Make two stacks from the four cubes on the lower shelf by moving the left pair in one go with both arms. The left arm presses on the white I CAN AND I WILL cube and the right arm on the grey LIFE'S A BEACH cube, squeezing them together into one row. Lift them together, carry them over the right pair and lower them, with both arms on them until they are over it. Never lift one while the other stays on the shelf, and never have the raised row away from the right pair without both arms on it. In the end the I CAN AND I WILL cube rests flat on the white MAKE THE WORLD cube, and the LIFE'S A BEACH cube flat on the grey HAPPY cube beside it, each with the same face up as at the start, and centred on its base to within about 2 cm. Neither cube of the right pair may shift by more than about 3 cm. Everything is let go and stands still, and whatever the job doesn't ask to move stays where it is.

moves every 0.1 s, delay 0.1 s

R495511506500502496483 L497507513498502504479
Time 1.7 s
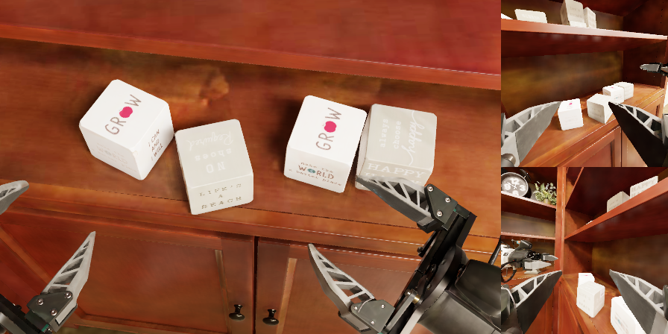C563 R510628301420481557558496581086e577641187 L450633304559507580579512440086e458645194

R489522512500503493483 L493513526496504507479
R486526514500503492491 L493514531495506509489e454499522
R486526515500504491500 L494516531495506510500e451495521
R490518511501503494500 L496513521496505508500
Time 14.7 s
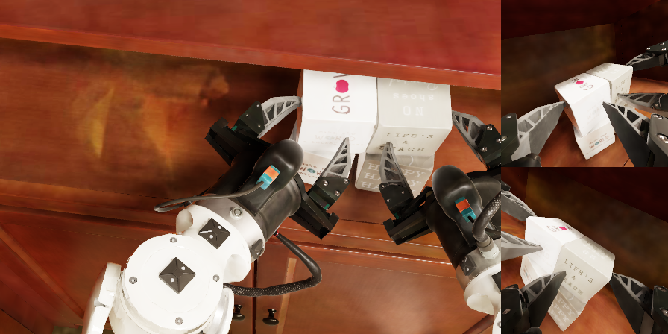C563 R537641330477523594583455532070e589639201 L513639331559525577574523436068e455645208

R489503496499497502500 L511502492499504499500
R489502496499497502500 L511502492499504499500
R489502496499497502500 L512502492499504499500
R489503496499497502500 L512502492499504499500
R489503496499497502500 L511502492499504499500
R489502496499497501500 L511502492499503499500
R489502496499497501500 L512502492499503499500
R489503496499497502500 L512501492499504499500
R489503497499496502500 L512501492499504499500
R489502497499496502500 L512501492499504499500
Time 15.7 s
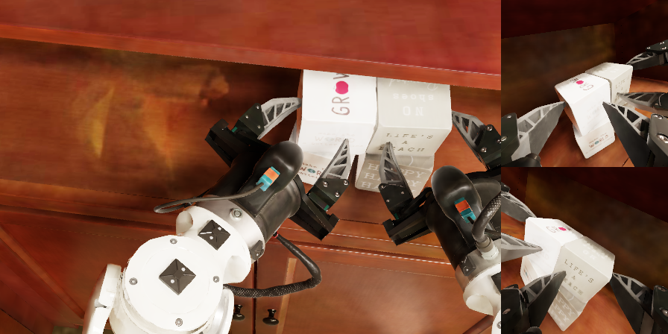C563 R537641330477523594583455532070e589639201 L513639331559525577574523436068e455645207

R489502496499497501500 L512501492499504499500
R489503496499497501500 L512501492499504499500
R489503496499497502500 L512501492499504499500
R494502497499497502500 L507501495499504499500
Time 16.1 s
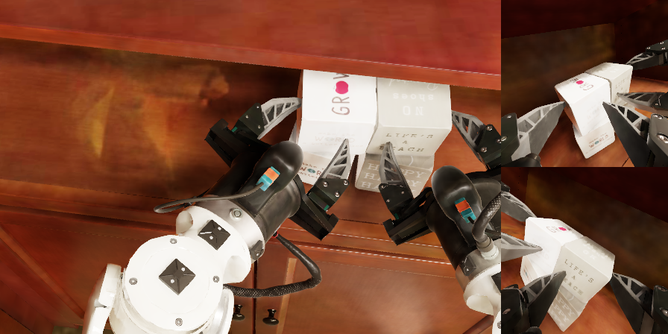C563 R537641330477523594583455532070e589639201 L513639331559525577574523436068e454645208

R500502498499497502500 L502501497499504499500
R504503497499497501500 L498501498500503499500
R508503496 L492501500
R510500489499499500509 L486499495500500500509
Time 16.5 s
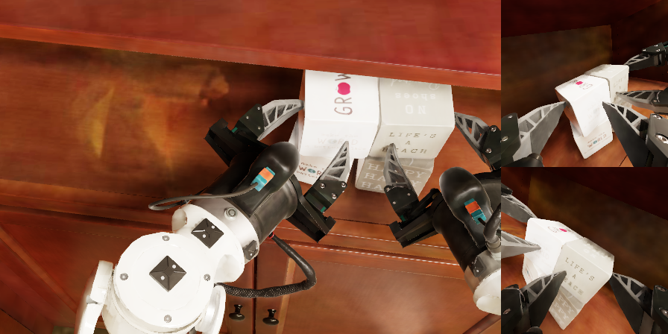C563 R538642330473524593583457535069e591638199 L513639330562524574571522433066e453645207

R511496483500500500509 L481498489500499500509
R508495477500500500512 L483496482500500500516
R505496477500500500508 L485497481499500500512
R503496480 L488497483500499500506
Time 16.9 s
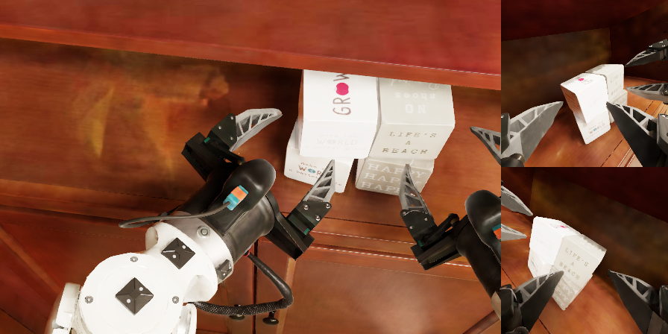C563 R542641322474524593583457535084e594635192 L507638323562524574571522433085e450645202

R502498486 L491498489
R502498489 L492498491
R501497490 L493498492
R501497491 L494499492
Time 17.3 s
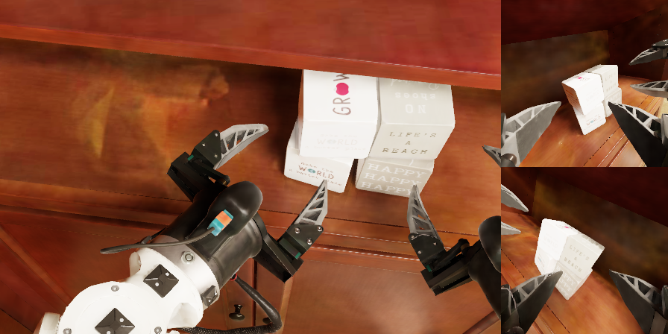C563 R543640317474524593583457535084e595632186 L504637319562524575572522434085e448645197

R500498492 L495499493
R500499493 L495499494
R501498494 L495499495
R501498494 L496498495
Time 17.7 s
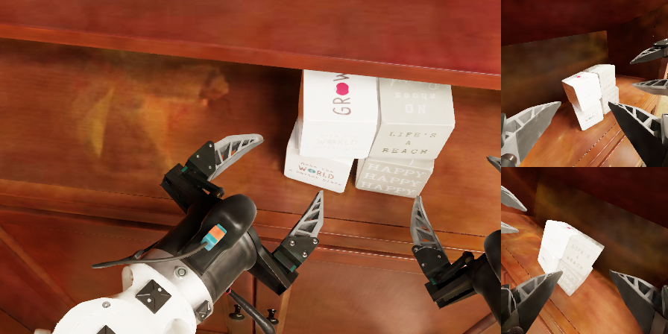C563 R544640314474524593583457535084e596631183 L503637316562524575572522434085e447645194

R500498494 L496498495
R500499495 L496499497
R500499498 L497500499
L498500500
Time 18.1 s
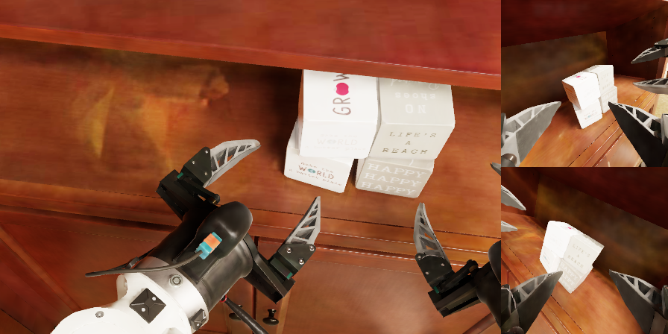C563 R544639312473524593583457535084e596630182 L503637315562524575572522434085e447644192

hold
hold
hold
hold
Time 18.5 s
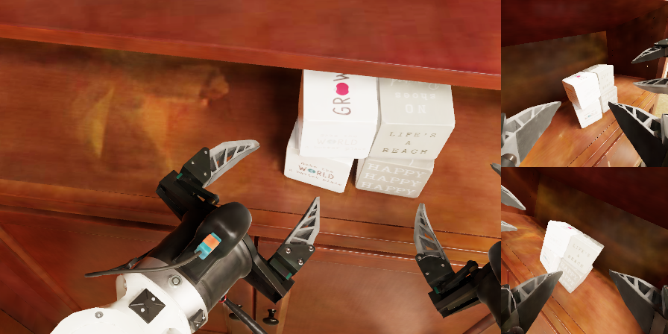C563 R544639312473524593583457535084e596630182 L502637315562524575572522434085e447644192

hold
hold
hold
hold
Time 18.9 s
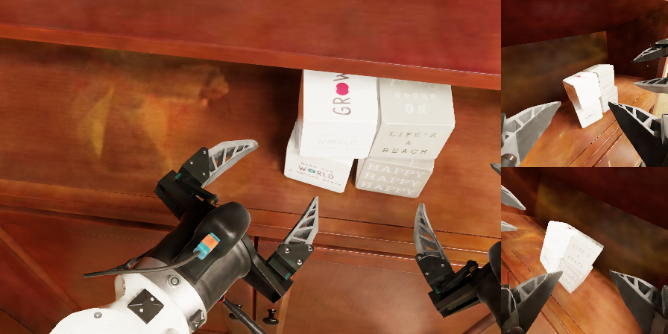C563 R544639312473524593583457535084e596630182 L502637315562524575572522434085e447644192

hold
hold
hold
hold
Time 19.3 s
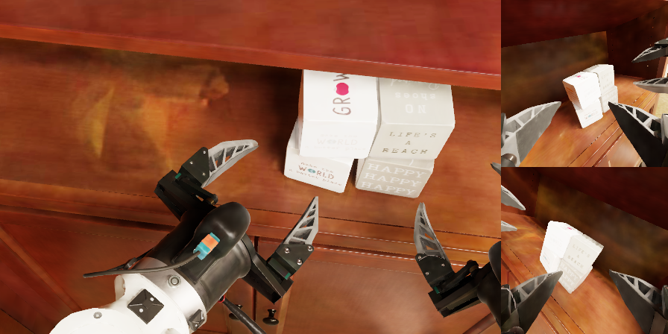C563 R544639312473524593583457535084e596630182 L502637315562524575572522434085e447644192

done
